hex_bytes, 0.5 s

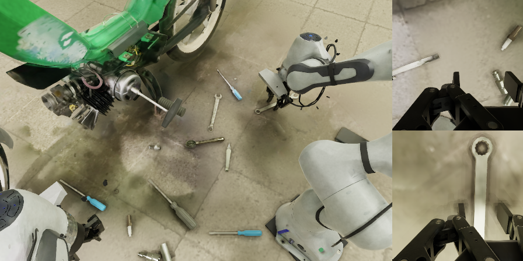R 334 892 699, -12 99 -6, -45 0 89, 45. L -276 708 99, 0 100 0, 70 0 72, 59. Camera 904, 0 85 53, 100 0 0

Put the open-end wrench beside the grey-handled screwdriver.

8007FD7FC8008008007FD800800800800800800553
